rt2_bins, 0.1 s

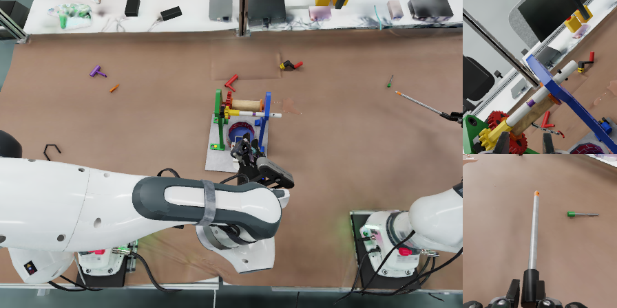R 426 -841 95, 49 66 -57, 82 -58 3, 16. L 249 -13 302, 95 -3 -30, -23 -71 -66, 31. Camera -10 28 930, 33 2 -94, 0 -100 -3

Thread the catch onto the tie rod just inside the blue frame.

0 126 144 139 128 127 134 254 128 128 128 128 128 128 165
